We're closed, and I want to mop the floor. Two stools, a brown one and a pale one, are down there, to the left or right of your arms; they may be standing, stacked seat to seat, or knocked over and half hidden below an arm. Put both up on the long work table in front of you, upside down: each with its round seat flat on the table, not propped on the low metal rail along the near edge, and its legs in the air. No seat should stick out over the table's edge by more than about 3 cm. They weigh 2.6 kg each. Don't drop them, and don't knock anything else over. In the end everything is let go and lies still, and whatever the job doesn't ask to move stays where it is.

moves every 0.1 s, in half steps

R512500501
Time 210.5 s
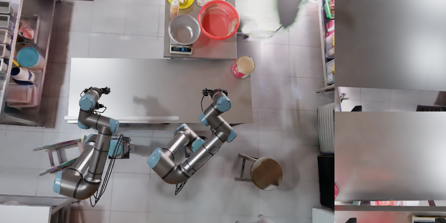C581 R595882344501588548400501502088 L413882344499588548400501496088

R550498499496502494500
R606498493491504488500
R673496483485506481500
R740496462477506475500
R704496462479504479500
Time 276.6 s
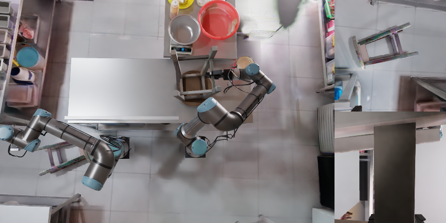C581 R586894371400508499492400500045 L302885267480598499402480499087

R518508499500498506500
R516508499
R514506499500500506500
R514506499
R512506499
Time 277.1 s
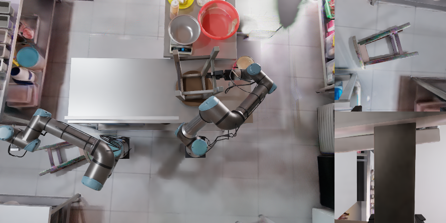C581 R588895371400505499495400500045 L302885267480598499402480499087

R512506499
R510504499500500504500
R508504498
R508504498
R508504498
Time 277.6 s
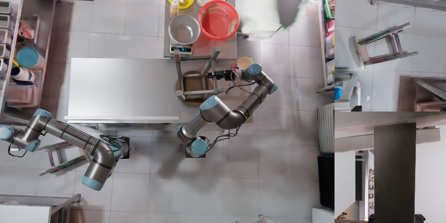C581 R590896371400504499496400500045 L302885267480598499402480499087

R508504498
R508502498500498504500
R508502498
R508502498
R506502498
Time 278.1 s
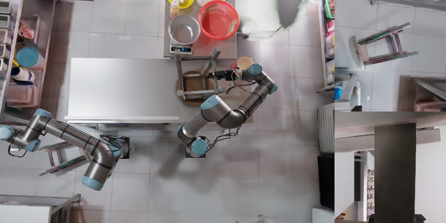C581 R591897371400502498498400500045 L302885267480598499402480499087

R506504498
R506502498
R506502498500500502540
R504502498500500502540
R502500498500500502540
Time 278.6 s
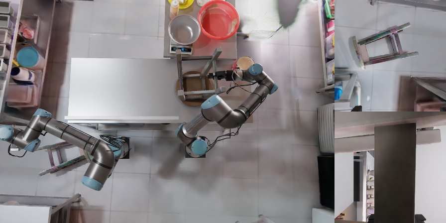C581 R592897371400502498498400500053 L302885267480598499402480499087

R502500498498500502540
R500500500498500502527
R500502500498500500512
R500500500
hold
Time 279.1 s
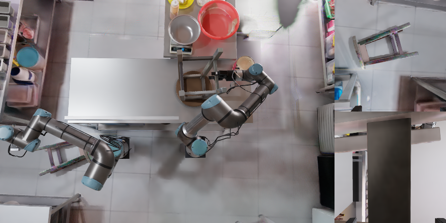C581 R592897371400501498499400500088 L302885267480598499402480499087

hold
hold
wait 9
R542500502
R620498504
R658500502
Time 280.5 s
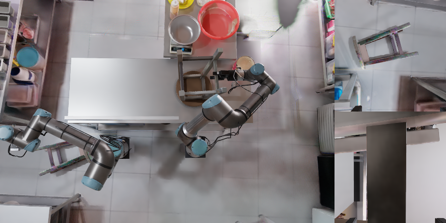C581 R596897372400502498498400500088 L302885267480598499402480499087

R642502501
R602504499
R560504499
R530504500
R514504501
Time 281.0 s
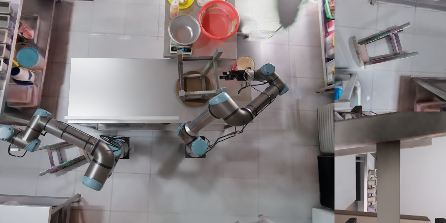C581 R611897372400502498498400500088 L302885267480598499402480499087

R508504500
R504504500
hold
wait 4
L492514502498500498500
L466550502496498494500
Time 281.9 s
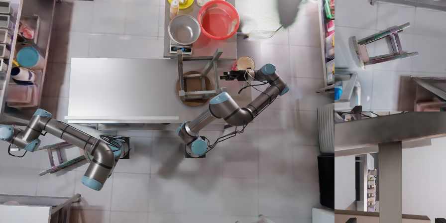C581 R612897372400501498499400500088 L302886267480598499402480499087

L430606502491498486500
L394676499487496477500
L366746491484494469500
L390710490487494473500
L387758478486494469500
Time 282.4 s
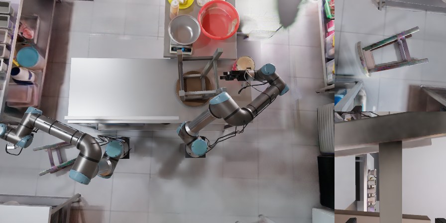C581 R612897372400501498499400500088 L288911267492599493400492497087

L421694480489496477500
L420746468487496471500
L443690473491496480500
L444742459489496473500
L455778446490494469500
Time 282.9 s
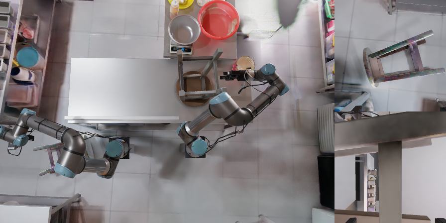C581 R612897372400501498499400500088 L276944262505599487400504495087

L466730452491496476500
L479742445491496474500
L493722448491496476500
L498686454493496480500
L502634466495498486500
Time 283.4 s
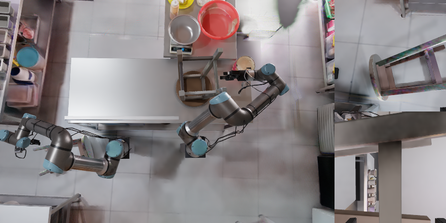C581 R612897372400502498498400500088 L273978255518597483402517492087

L503582478496498492500
L501544488
L500522494
L500512496
L500506498
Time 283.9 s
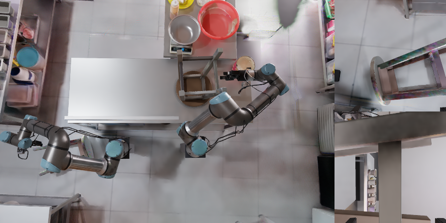C581 R612897372400502498498400500088 L273986253521596482402520492087

L500504498
hold
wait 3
L494508502
L472534499502498502500
L442576495504494504500
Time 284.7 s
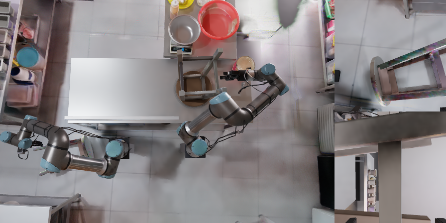C581 R612897372400502498498400500088 L272988253521596482402520491087

L407626487508492508500
L375682478509488512500
L356736465511484517500
L383698468509488514500
L384734456509486516500
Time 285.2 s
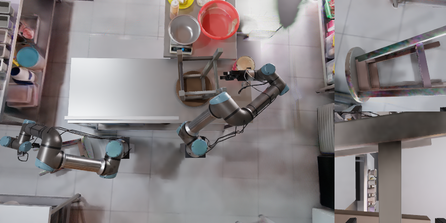C581 R612897372400502498498400500088 L255999249516598487402514486087

L391768442509484518500
L416720450507486516500
L423758436509484518500
L448692451507488514500
L455732438507488516500
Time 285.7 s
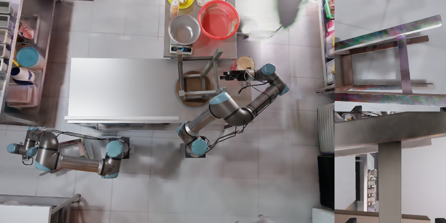C581 R612897372400502498498400500088 L242999241508599492402507479087

L470764424509486516500
L479716437507488514500
L494738430507488516500
L510736426507488516500
L522734427507488516500
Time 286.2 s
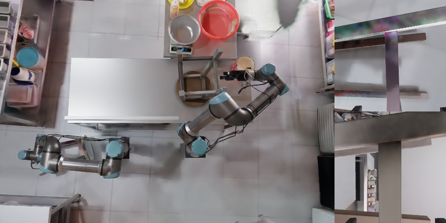C581 R612897372400502498498400500088 L240999231501600496404500473087

L531712433505490514500
L531664447503492510500
L522610465504494508500
L515564481502496504500
L506532490
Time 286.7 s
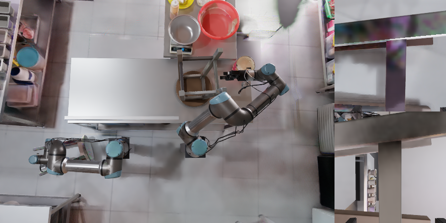C581 R612897372400501498498400500088 L243999223496600498405495469087

L502514496
L500506500
hold
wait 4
L498510500
L494540502
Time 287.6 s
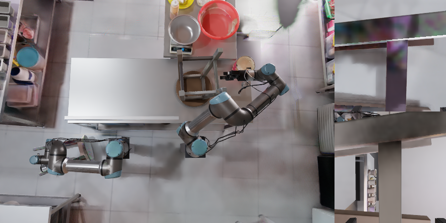C581 R612897372400501498498400500088 L243999223495600498405495468087

L494578502
L496610504
L500622504
L504608504
L506578504
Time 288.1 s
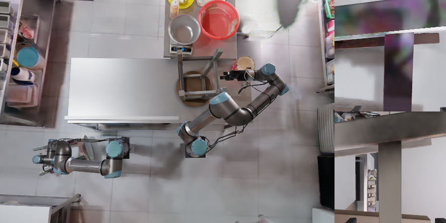C581 R612897372400502498498400500088 L243999224495600498405495468087

L506548502
L504526502
L502512502
L502506500
hold
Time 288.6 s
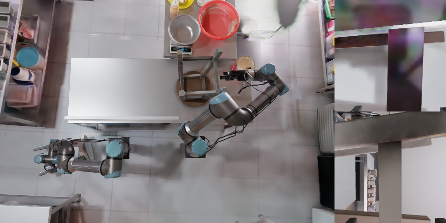C581 R612897372400502498498400500088 L243999224495600498405495468087

hold
L500496500
L500494500
L498494500
L494492500
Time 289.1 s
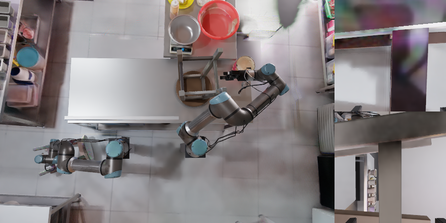C581 R612897372400502498498400500088 L244999224496600498405495468087

L494492500
L496496500
hold
hold
hold
hold
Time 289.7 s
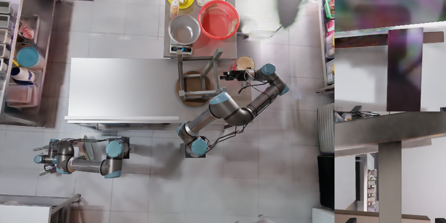C581 R612897372400502498498400500088 L243999224495600498405495468087

L500502500500502500460
L500502500500502500460
L502502500500502500460
L504504500
L504504500500500500460
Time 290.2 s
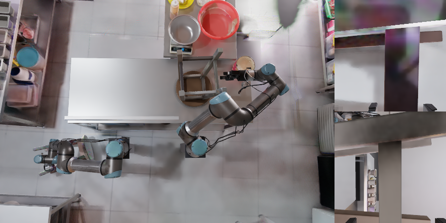C581 R612897372400502498498400500088 L243999224495600498405495469051

L504504500500500500460
L504504500500500500460
L502502500500500500460
L502500500500500500468
L506494500500500500470
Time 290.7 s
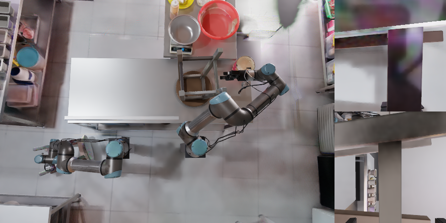C581 R612897372400502498498400500088 L243999224494600498405494469031

L504494500500500498470
L502494500500500498470
L500494502
L498494502
L498494502
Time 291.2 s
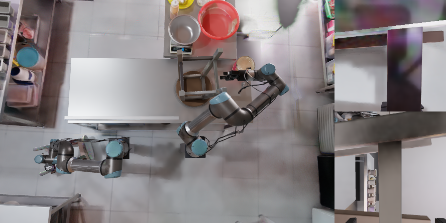C581 R612897372400502498498400500088 L244999224495600498405495469030

L496494502
L490484499500500504490
L484472497498500508490
L480462495497500512490
L472454493495500516490
L468448490495500518490
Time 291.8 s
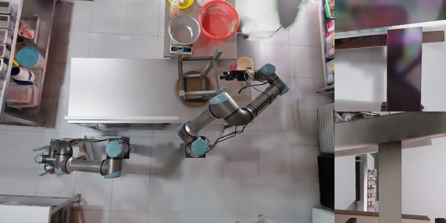C581 R612897372400502498498400500088 L244999223493600497405492469031

L468448490495500518490
L468448490495500518490
L469448488495500518490
L467450486495500518490
L465450486495500518490
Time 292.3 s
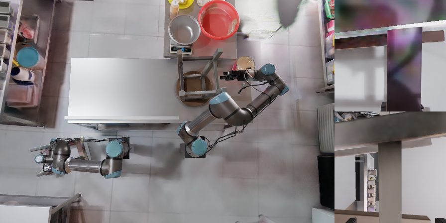C581 R612897372400502498498400500088 L241999222485599495406484470030

L465450484495500518490
L465450484495500518490
L465448484495500520490
L469456484495498516490
L469456482495498518490
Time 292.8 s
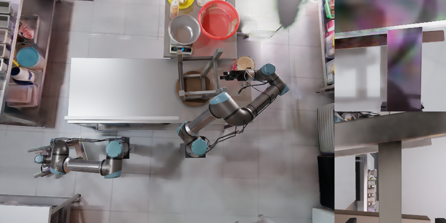C581 R612897372400502498498400500088 L237999220477597493407476470031

L467456482495498518490
L465456480495500518490
L463452480493500520490
L463452480493500520490
L463452478493500520490
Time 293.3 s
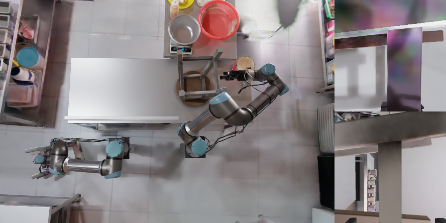C581 R612897372400502498498400500088 L233999218470595490410468471031

L469460482495500516490
L467462482495500516490
L467462480495500516490
L463460480495500518490
L461456478495500520490
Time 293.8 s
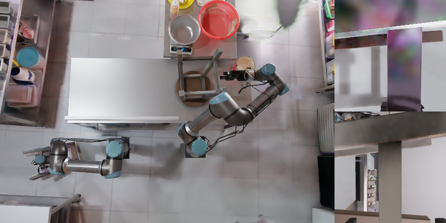C581 R612897372400502498498400500088 L230999216463592488412461472031

L459454478495498522490
L461456478495498520490
L459458478493498520490
L459458478493500520490
L457458476493500522490
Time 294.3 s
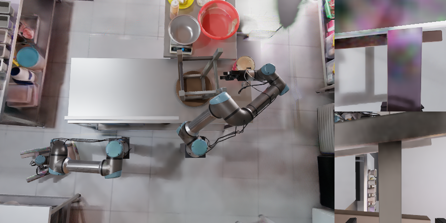C581 R612897372400502498498400500088 L225999213455588485416453473031

L455458476493500522490
L455462476493500522490
L463470478495500518490
L469464480493500524490
L475458483492500530490
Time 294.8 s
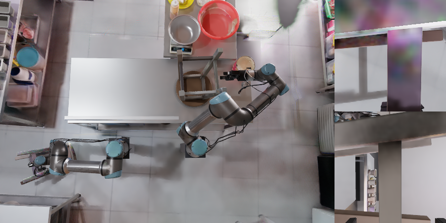C581 R612897372400502498498400500088 L220999210447583483421444475031

L483464487493498526490
L498468494493498524490
L514474501493498522490
L526478507493500520490
L534478510493500520490
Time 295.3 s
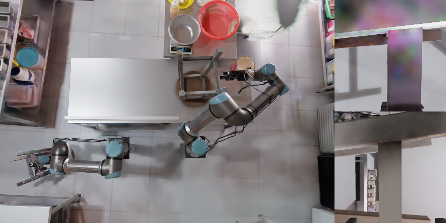C581 R612897372400502498498400500088 L220999210438576480428434477031

L532478508495500518490
L534480510495500516490
L536482510495500516490
L537482512495500516490
L539482512495500516490
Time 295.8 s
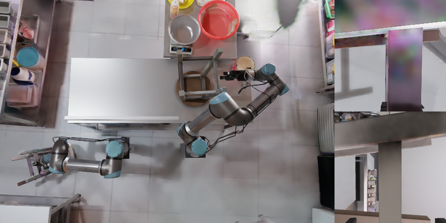C581 R612897372400502498498400500088 L226999212432570478433429479031

L539484512495500516490
L541484512495500516490
L532486510497500512490
L534488510497498512490
L534490510497498512490
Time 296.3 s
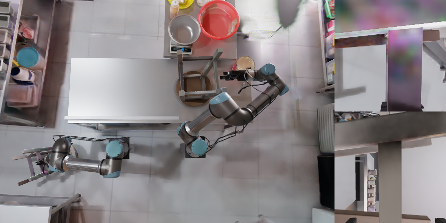C581 R612897372400501498498400500088 L232999214428565477438424480031

L537490512495498514490
L541490512495500514490
L543490514495500516490
L545492512495500516490
L536492510497500512490
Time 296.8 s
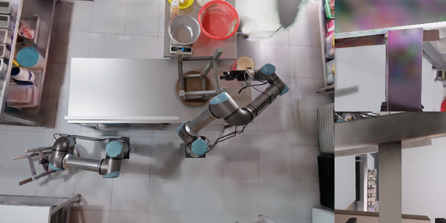C581 R612897372400501498498400500088 L238999216424560475443420482031

L536494510497500512490
L538496510497500512490
L539498512495500514490
L543498512495500514490
L536498510495500512490
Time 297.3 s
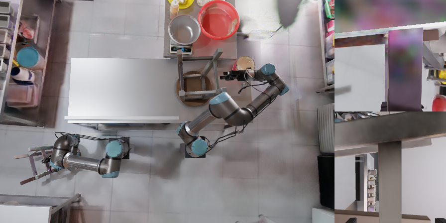C581 R612897372400501498498400500088 L243999217420555475448416483031

L538500510495500512490
L540500510497498512490
L543502512497498512490
L547502512497498512490
L540502510497500510490
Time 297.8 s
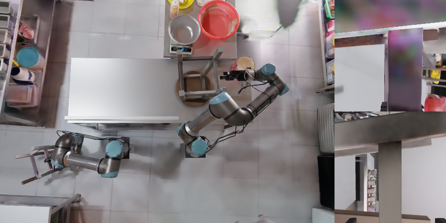C581 R612897372400501498498400500088 L249999219417550473453413485031

L530490508498500508490
L520478503
L512466501
L504464498
L496452498
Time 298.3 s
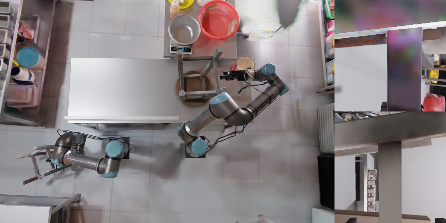C581 R612897372400501498498400500088 L253999220417549473453413486031

L492446502
L492444500
L494440500
L494438500
L494448500
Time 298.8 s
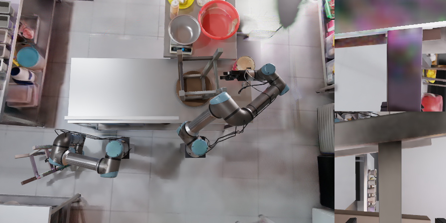C581 R612897372400501498498400500088 L253999220417549473453413486031

L494460500
L492472500
L492480500
L494484500
L494490500
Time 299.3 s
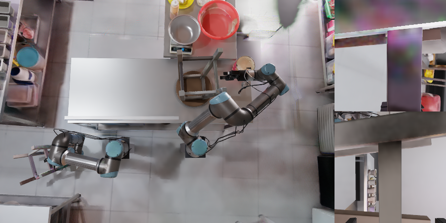C581 R612897372400501498498400500088 L252999220417548473454412486031

L496492500
L496494500
L496494498
L496494498
L496494498
L496494498
L496494500
L496496500
L496496500
L496496500
L496496498
L490490501
L472472507500502502490
L445442515500506500490
L412404528500510500490
L384362538502514498490
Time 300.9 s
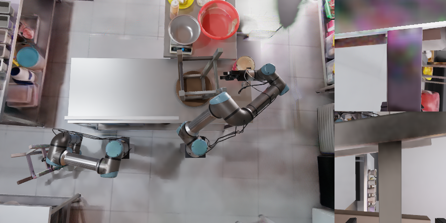C581 R612897372400501498499400500088 L247999222416548475453413487031

L360316545502518498490
L343272552502522498490
L376310542502518500490
L374276544500522500490
L380242544500524498490
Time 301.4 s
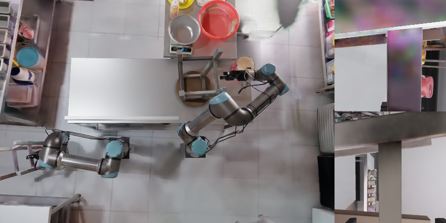C581 R612897372400501498499400500088 L227999229415550484451413491031

L406288533500520500490
L406238537502524500490
L435302527502518500490
L438254529502522500490
L457306522500516502490
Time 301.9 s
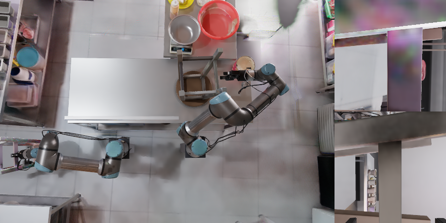C581 R612897372400501498499400500088 L215999235414551494449414496031

L463250524500522502490
L475302517500516502490
L487246521500522502490
L493298516502518502490
L511244519502522502490
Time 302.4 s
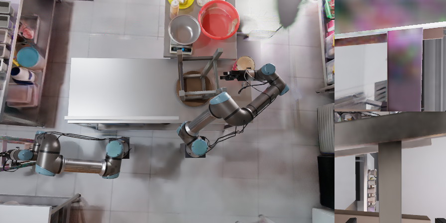C581 R612897372400501498499400500088 L212972238414552502448414501031

L511300515502518502490
L533250516500522502490
L559210517500526504490
L553260513500522504490
L581230514502524506490
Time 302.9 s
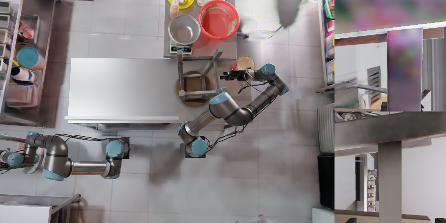C581 R612897372400501498499400500088 L217936241415551513449414507031

L564304509502518504490
L589284513502520504490
L611266514502522506490
L596312511500518504490
L614300512500520506490
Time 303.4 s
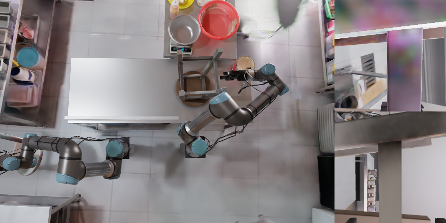C581 R612897372400501498499400500088 L231905243416550522451413512031

L624308510500520506490
L632314511500520506490
L632326511502520506490
L616356508502516506490
L588392506502512504490
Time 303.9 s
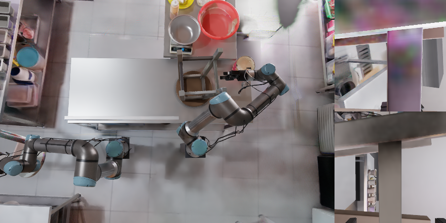C581 R612897372400501498499400500088 L250880244418549530454413516031

L556428503500508504490
L532454502
L514472501
L506482500
L500486500
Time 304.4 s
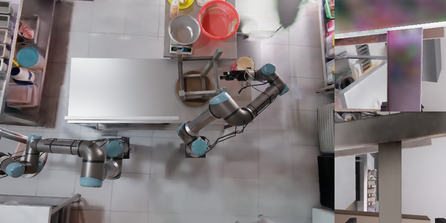C581 R612897372400501498499400500088 L256874245419548532455412518031

L498488500
L498488500
L498490500
L498490500
L496490500
L496490500
L496488500
L496488500
L496488500
L495488512
L496488548502508502490
L499488606502518502490
L505488676502530502490
L517488751502542502490
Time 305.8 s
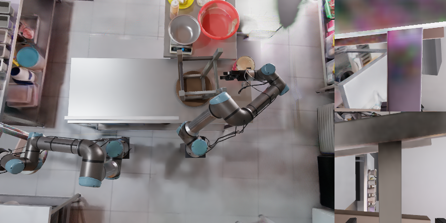C581 R612897372400501498499400500088 L256874255421548537456412520031

L517488715500536502490
L537488766500544502490
L564488812500552502490
L559488757500542504490
L594486811502552502490
